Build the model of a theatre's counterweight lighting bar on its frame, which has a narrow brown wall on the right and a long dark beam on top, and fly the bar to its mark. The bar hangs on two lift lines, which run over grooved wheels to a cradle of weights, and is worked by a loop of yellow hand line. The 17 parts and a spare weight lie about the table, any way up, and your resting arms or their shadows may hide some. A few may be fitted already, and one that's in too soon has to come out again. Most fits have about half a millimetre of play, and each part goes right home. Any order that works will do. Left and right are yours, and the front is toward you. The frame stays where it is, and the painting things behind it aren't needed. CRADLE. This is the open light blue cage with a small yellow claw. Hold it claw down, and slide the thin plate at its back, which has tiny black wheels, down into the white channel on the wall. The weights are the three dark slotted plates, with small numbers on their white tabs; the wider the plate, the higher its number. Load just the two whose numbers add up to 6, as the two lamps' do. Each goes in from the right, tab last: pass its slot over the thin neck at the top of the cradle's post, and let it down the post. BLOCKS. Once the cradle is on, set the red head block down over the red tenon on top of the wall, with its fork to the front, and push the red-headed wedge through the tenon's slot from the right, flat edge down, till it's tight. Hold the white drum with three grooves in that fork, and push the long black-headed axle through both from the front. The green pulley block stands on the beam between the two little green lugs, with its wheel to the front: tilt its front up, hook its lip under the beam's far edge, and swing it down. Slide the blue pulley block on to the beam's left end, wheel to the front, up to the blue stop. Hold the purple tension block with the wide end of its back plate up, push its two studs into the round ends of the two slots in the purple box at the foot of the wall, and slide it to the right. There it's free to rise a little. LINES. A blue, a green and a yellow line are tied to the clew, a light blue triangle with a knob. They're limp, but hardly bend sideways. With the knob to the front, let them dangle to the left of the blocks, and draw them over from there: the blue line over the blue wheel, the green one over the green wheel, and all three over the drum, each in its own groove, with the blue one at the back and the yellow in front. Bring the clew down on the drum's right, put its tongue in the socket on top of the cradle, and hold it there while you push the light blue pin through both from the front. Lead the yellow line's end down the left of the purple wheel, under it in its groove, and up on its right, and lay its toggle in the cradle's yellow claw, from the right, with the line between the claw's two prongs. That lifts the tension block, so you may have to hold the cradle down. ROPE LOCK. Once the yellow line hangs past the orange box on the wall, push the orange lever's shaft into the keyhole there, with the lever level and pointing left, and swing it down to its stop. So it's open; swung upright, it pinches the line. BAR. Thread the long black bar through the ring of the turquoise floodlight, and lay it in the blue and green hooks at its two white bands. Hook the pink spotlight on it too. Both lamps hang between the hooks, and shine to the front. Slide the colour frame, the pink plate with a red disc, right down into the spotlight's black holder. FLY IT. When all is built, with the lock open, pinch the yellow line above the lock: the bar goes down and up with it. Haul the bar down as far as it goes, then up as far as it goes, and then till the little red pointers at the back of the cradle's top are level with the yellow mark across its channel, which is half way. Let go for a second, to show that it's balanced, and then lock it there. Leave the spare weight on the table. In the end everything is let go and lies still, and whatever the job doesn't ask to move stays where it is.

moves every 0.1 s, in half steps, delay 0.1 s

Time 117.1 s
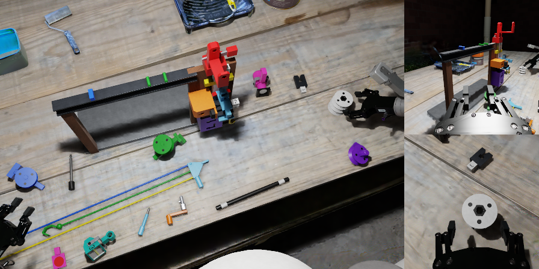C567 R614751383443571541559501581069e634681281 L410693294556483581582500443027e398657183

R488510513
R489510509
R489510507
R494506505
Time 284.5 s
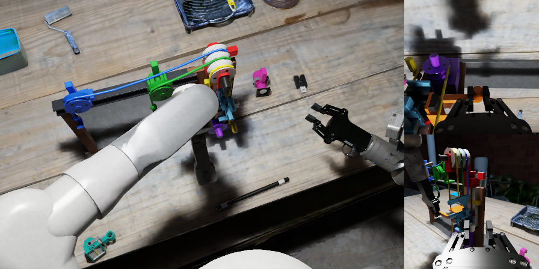C567 R565694347415484550551500586024e634703236 L495718345494597525404502472015e448633270

L497502503
L499506504505500489490
L499510502507500477490
L501512502510498467490
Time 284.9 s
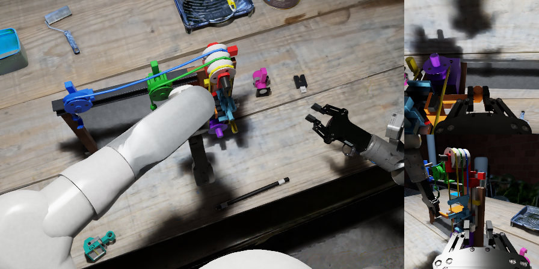C567 R565694347415484550551500586024e634703236 L495719345502596528404509473014e444634269

L501514502510498466490
L503514503508498465490e424540481
L503512503508498465490e429546481
L505514504509498463490
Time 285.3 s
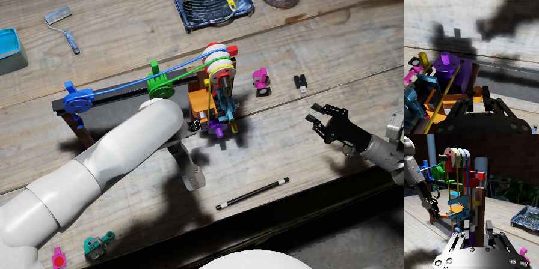C567 R565694347415484550551500586024e634703236 L496722346525591534409534475014e430639265

L505512504510498466490
L505512506510498466490
L507510506508498465490
L507510506508498465490
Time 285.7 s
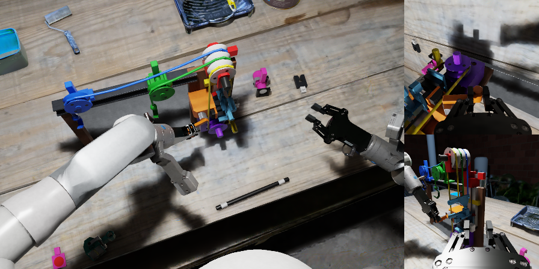C567 R565694347415484550551500586024e634703236 L497724346546579540421557478014e420647261

L507510506510498466490
L507508506508498465490
L508508507508498465490
L503504505506498481490e483542488
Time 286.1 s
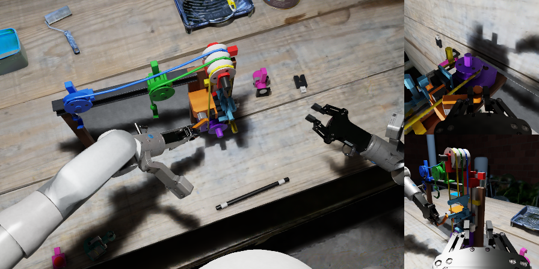C567 R565694347415484550551500586024e634703236 L500726347564563545437576483014e413657257

L503504505506498481490e484542489
L507504506508498473490
L505504506504498478490
L505504506504498478490
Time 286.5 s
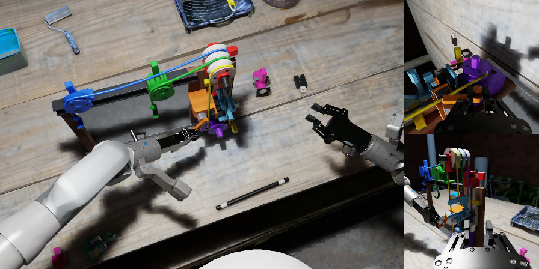C567 R565694347415484550551500586024e634703236 L501727347572551547449585486014e411665255

L507504506508498473490
L505504506506498479490
L503502505500498492490
L503502505
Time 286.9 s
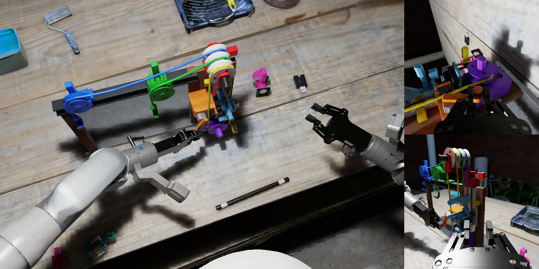C567 R565694347415484550551500586024e634703236 L502727347578540549460591489015e410669254

L503500505
L503500505
L503502505
L503502505
L503500505
L503500505
L503502505
L503502505
L503500505
L503500505
L503502505
L503502505500500500514
L503500505500500500512
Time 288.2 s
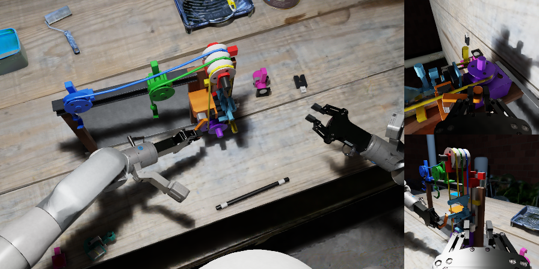C567 R565694347415484550551500586024e634703236 L502727348578540549460591489017e410670254

L503500503500498500509
hold
hold
hold
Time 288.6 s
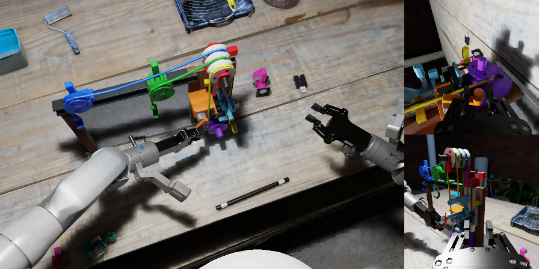C567 R565694347415484550551500586024e634703236 L502728348577540549460591489026e410669254

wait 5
L483492488
L466484479
L452488471490494499500
L451500462480486498500
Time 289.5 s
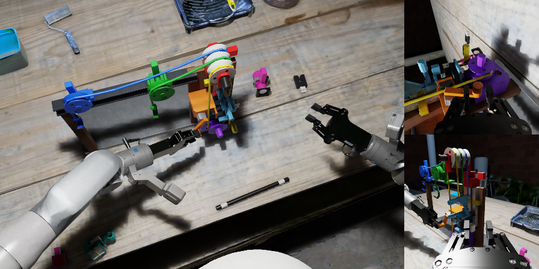C567 R565694347415484550551500586024e634703236 L497726344577541549461591484026e406668250

L452506458476480497500
L454510459471478498500
L454512459471478498500
L456510460472478496500e476504449
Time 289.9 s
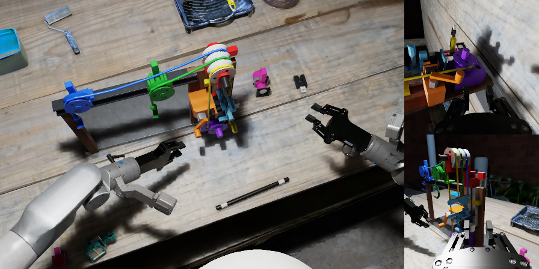C567 R565694347415484550551500586024e634703236 L487728336570550551468586460026e401666240

L454510457470478495532e478506447
L456510460470478495532
L456512460471480498521
L456510460473478498505
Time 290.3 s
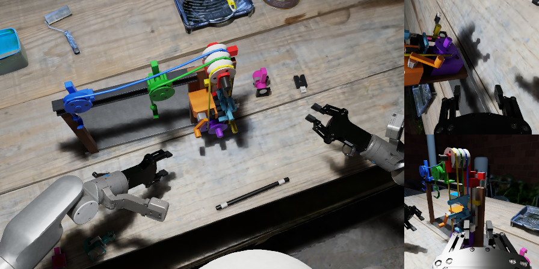C567 R565694347415484550551500586024e634703236 L478731326564559549479575437056e397666230

L456510460471478498500
L456510460470478495500
L455510461472478496500
L456512460471478498500
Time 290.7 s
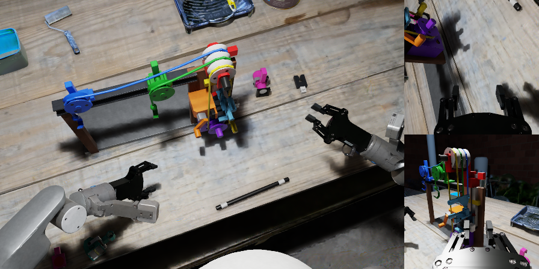C567 R565694347415484550551500586024e634703236 L469734318558568545493559420057e394665222

L456510460471478498500e493508460
L455510461471478498500e495510461
L458512460470478495500
L458512460470478495500
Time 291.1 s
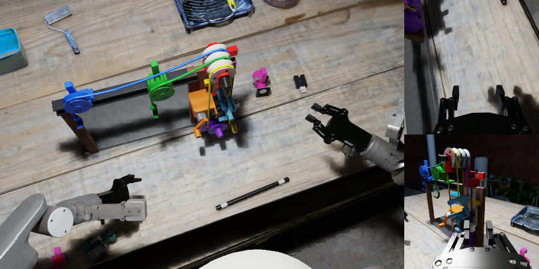C567 R565694347415484550551500586024e634703236 L460737308553576537508539408057e393665214

L455510461472478496500
L455510461471478498500
L453512461471476498500
L455510461471476498500
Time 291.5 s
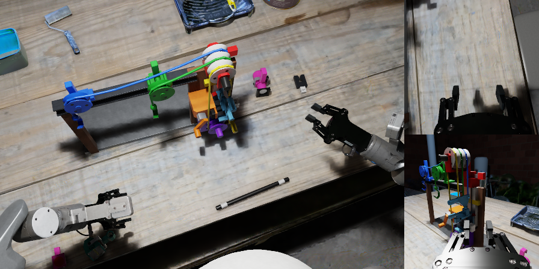C567 R565694347415484550551500586024e634703236 L452739300550582528524518405057e393665209

L453512461470478497500
L455512461472478496500
L455512461472476496500
L453512461470476497500
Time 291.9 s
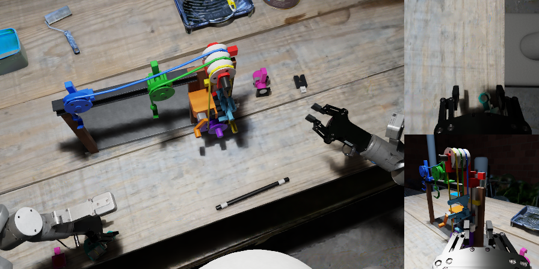C567 R565694347415484550551500586024e634703236 L443742291549585517540495408057e393665205

L471506479484488499500
L476506482488490498500
L474508475482486499500
L471508477482484499500
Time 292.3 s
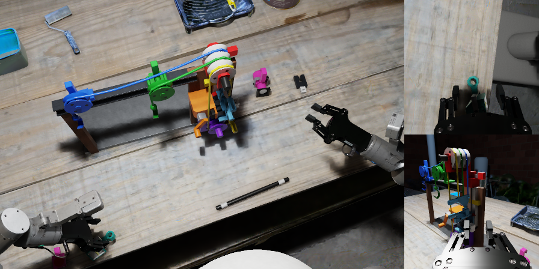C567 R565694347415484550551500586024e634703236 L437744285549587510549482415057e393665203

L483502488490492499500
L484504489492494500500
L484504489492494500500
L484504489492492500500
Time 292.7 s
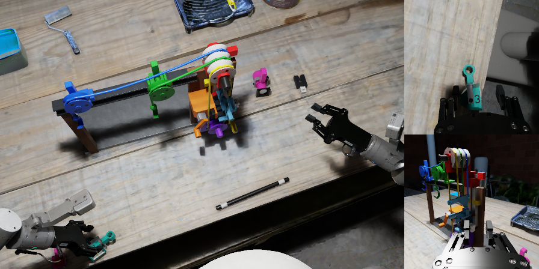C567 R565694347415484550551500586024e634703236 L434745282550587506553475419057e393665203

L488504490492494500500
L490502491492494500500
L490502493494494500500
L490502493494496500500
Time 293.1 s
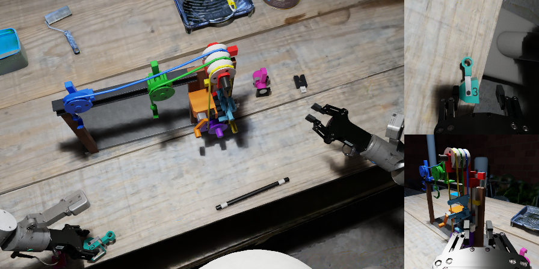C567 R565694347415484550551500586024e634703236 L432745280550587503556471423057e393665202

L490502493494496498500
L492502498
hold
hold
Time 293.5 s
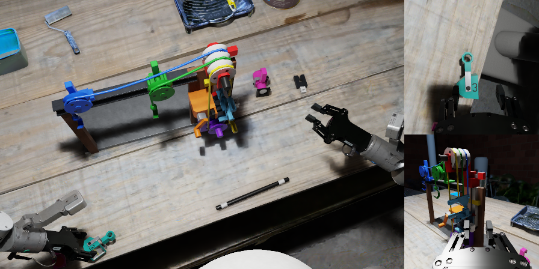C567 R565694347415484550551500586024e634703236 L431745279550586502558468425057e393665203

hold
L489514497491504510500
L478526496484506520500
L491534503484506520500
L503536505487506515500
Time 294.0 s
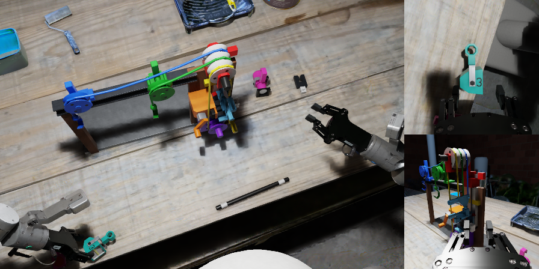C567 R565694347415484550551500586024e634703236 L428751279540591492559467426057e393665209

L505536504490504512500
L504522501494502507500
L504518499
L505520497
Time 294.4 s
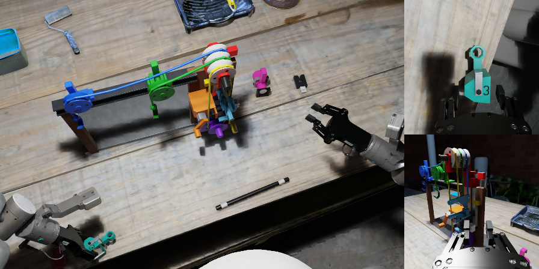C567 R565694347415484550551500586024e634703236 L429755279537592488559467426057e393664214

L506518495e502492509
L507516498e502490509
L501508502
L503508503
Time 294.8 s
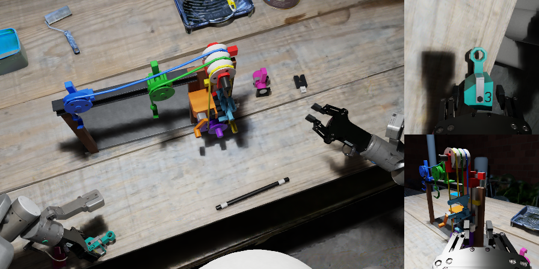C567 R565694347415484550551500586024e634703236 L430758278537592488559467427057e393664216

L504510501
L504512499
L502508499500500500460
L502504499500500500460
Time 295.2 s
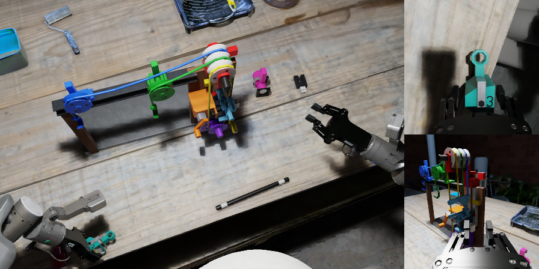C567 R565694347415484550551500586024e634703236 L431759278537592488559467427045e393664216

L500502500502502501460
L500502500502502501464
L500502500499500502464
L500502500499500502464
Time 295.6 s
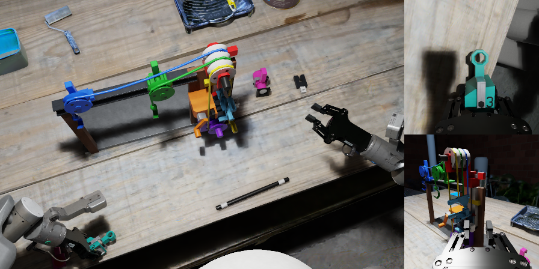C567 R565694347415484550551500586024e634703236 L431759278537592488559467426037e393664216

hold
hold
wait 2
R493524489498490491500 L503476503
R484550476499480483500 L506450508
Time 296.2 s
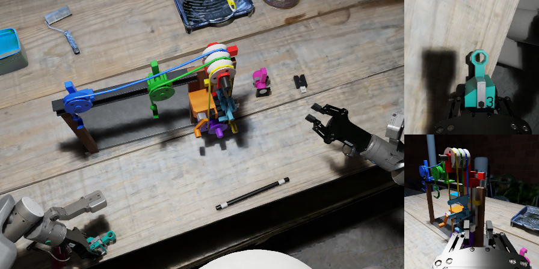C567 R565696346413486547548499588024e635702237 L431758278536592487559467427037e393664215

R483564474498476479500 L512450522514498489490
R483566474498474479500 L517466532527496481490
R481564473499474477500 L521476534528492477490
R481564473499474477500 L526478533526492476490
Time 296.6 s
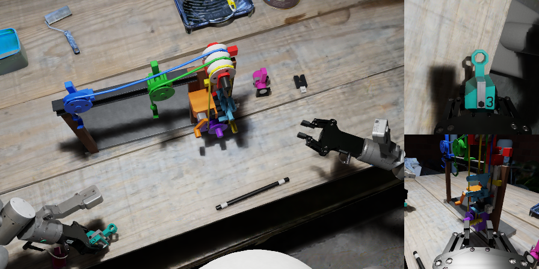C567 R561709340405501530530493595024e638698243 L435750284547588501557471424037e393664210

R481564473498474479500 L525478535526494476490
R481564473496474478500e516458551 L526476533526494476490
R481564471499474477500e517452555 L526474533528494477490
R482566470499472475500 L526472533528494477490
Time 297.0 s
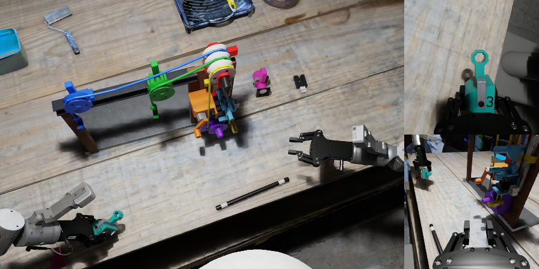C567 R557722334402517512510491599024e640693252 L441745291561577520556476421037e393666205

R481566471497472476500 L526472531526494476490
R482562476498474479500 L529470530526494476490
R482558476500474479500e489494549 L527470527526494476490
R480558475500474479500e486504546 L527470527526494476490
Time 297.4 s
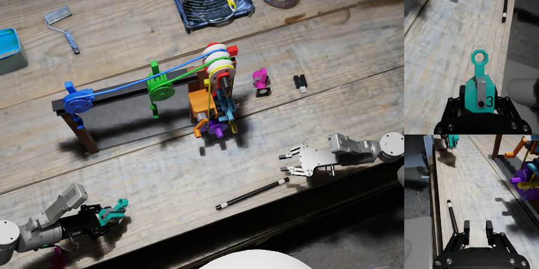C567 R553737328406533492489494599024e639690262 L447739298572559537556483419037e393668201

R482558476501472477500 L528474525526494476490
R478556477500474479500 L531474522526494476490
R475554480499476481500 L530478517526494476490
R477552479499476483500e475516541 L531480516524496476490
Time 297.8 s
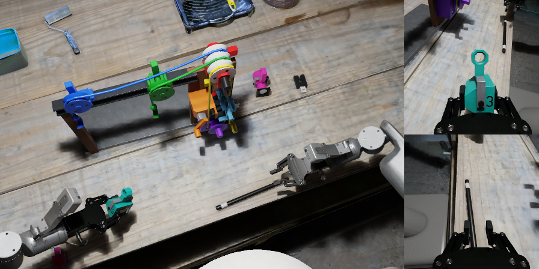C567 R551750322417549474469498595024e635693269 L453732303578537550557490418037e393670201

R483528488498486491500e488496534 L520492508513498485490
R494506500 L520492508515496486490e500520506
R501498504 L526482512523494480490e501526511
R499500502 L531486507524496476490
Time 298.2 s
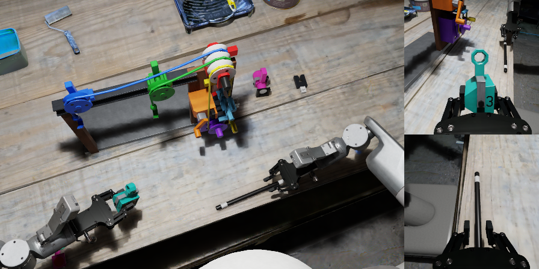C567 R548754320421552468463500593024e633694273 L458728306580518557559494419037e393673203

Re505478512 L527488506523496478490
Re506474514 L517494505515496486490
R505500504 L516496501512498487490
L516490503515498486490
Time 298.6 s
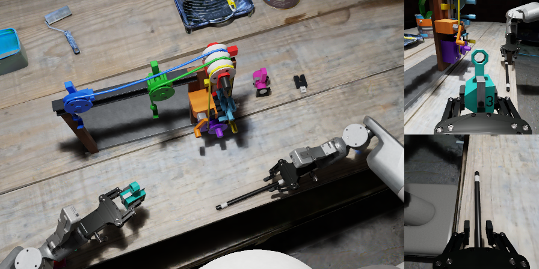C567 R549754321421552469463500593024e634692274 L462726307580500560560498420037e394677207

L516496501512498487490
L512498502509498490490
Re505478510 L511496499512498489490
Re505476512 L511492497514496488490
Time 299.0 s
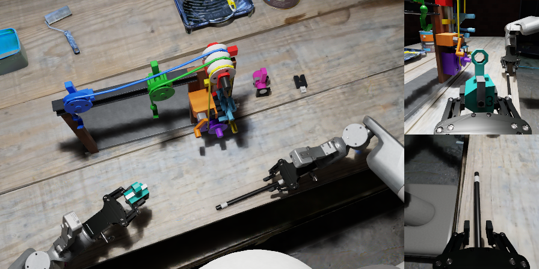C567 R548754320420552468463500593024e634691275 L464724307578486561562501421037e395681211

L514496496515496486490
L513496498512498489490
L508500500504500495490e505520497
Le503512490
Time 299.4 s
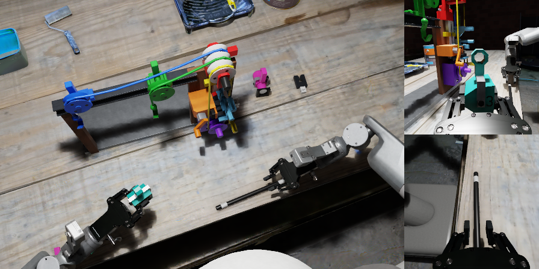C567 R548754320421552468463500593024e634689276 L466724307576477561563502422037e396685213

hold
hold
hold
hold
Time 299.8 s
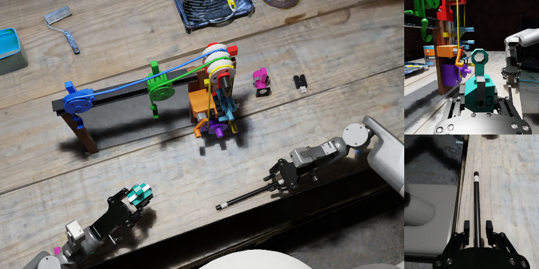C567 R548754320421552468463500593024e634689276 L466724307576477561563501422037e396686212

hold
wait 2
R483518493499500502507
R470532489499500504507
R467534484497498503505
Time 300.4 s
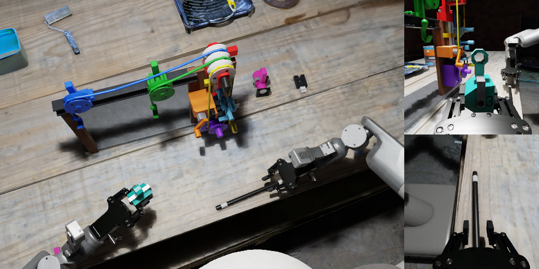C567 R545758319420551469463500593031e633691277 L466724307576477561563502422037e396686212

R472526488
R476518491
R480514492e495500509
R482512490e497496510
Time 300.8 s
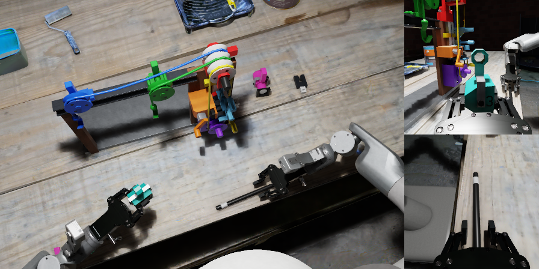C567 R541761318420550468463500593031e631694277 L466724307576477561563502422037e396686212

R487508494
R487506494
R485506493
R484508491
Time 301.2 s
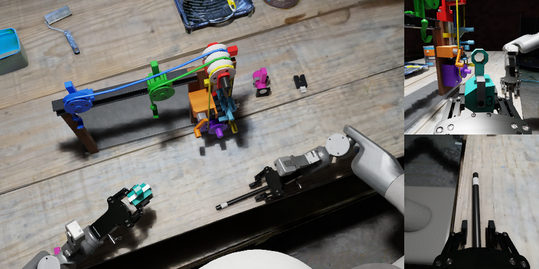C567 R539763317420551468463500593031e630694278 L466724307576477561563502422037e396686212

R486506492
R490502493499500502468
R495502494499500502468e500494506
R495502494499498502481e500494506
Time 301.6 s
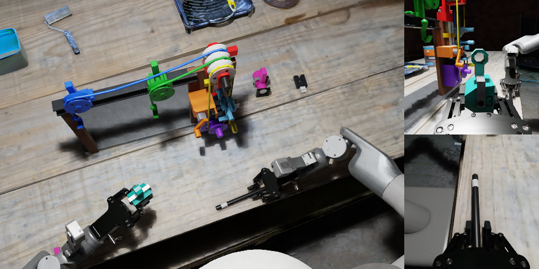C567 R537763316419549469464500593011e630695279 L466724307576477561563502422037e396686212

R501500498500498500490
R500500500500500500490
R499502498500500500490
hold
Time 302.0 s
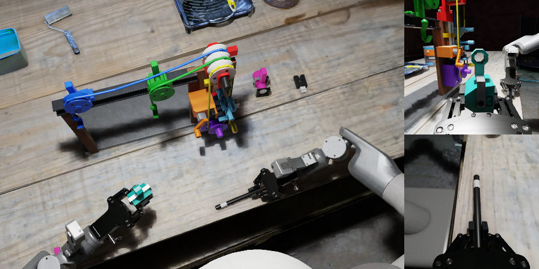C567 R537763317419550468463499593011e630694279 L466724307576477561563502422037e396686212

hold
hold
hold
R498474499
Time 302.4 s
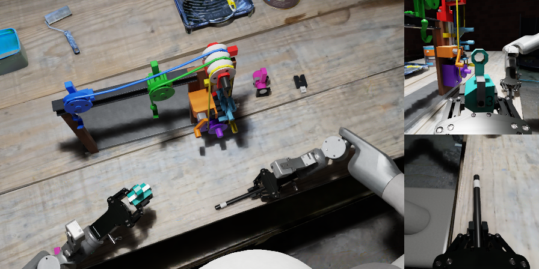C567 R537764316419550468463499593011e630693279 L466724307576477561563502422037e396686212

R496448501
R483434509512496508490
R472436510525494516490
R461440511530492517490
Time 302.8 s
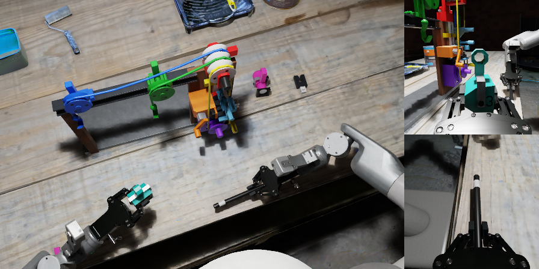C567 R534753317417548470461491592011e632690279 L466724307576477561563502422037e396686212

R459442511530492517490
R452440513532492520490
R452442513532490520490
R450440514532490520490
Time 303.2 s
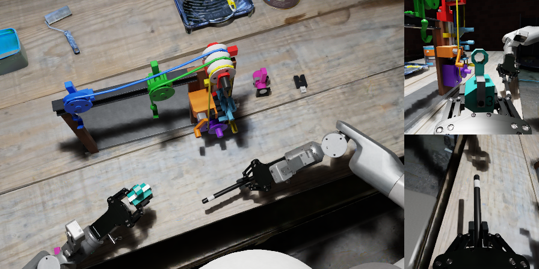C567 R524741319413543475458463583011e632690279 L466724307576477561563502422037e396686212

R445440515531492522490
R443438514531492522490
R443440514530490519490
R440438518529490521490
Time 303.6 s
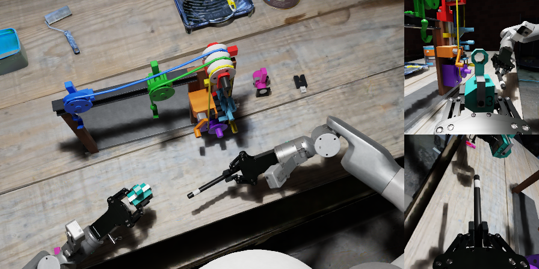C567 R515732322410537478459443571011e629692281 L466724307576477561563502422037e396686212

R438436519531492522490
R438438519531492522490
R436436518531490522490
R435438520529492521490
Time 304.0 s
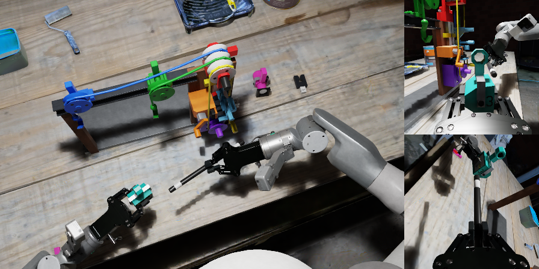C567 R502721325407529479464423554011e623697286 L466724307576477561563502422037e396686212

R435438520529492521490
R455456510519496514490
R474474503508498507490
R484486497
